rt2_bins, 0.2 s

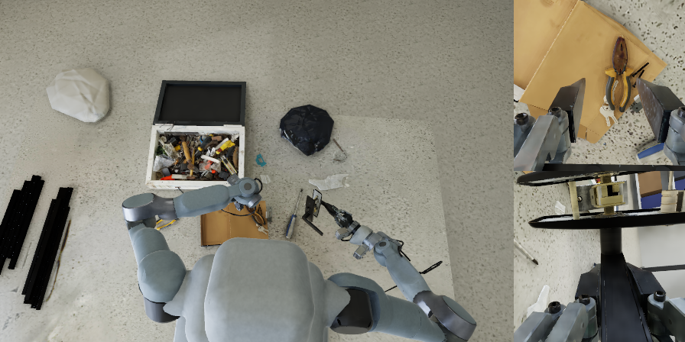R 341 -288 218, 65 70 -28, 32 9 94, 22. L 335 68 168, 3 4 -100, 70 -72 -1, 43. Camera 60 12 1502, 31 1 -95, 6 -100 1

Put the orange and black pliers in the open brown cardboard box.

0 127 128 127 128 128 128 255 133 118 105 146 138 126 148
